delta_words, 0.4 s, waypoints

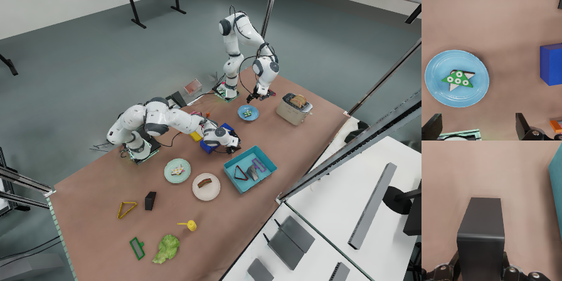R 172 1175 691, 31 93 18, 48 1 -88, 45. L 331 931 1001, -17 97 19, -81 -3 -59, 84. Camera 1204, 0 83 55, 100 0 0

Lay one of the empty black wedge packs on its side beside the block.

R right 6 down 2 away 2 tipnear 1 cw 1 close 34 L right 19 down 3 away 48 tipnear 12 cw 18 tipright 8
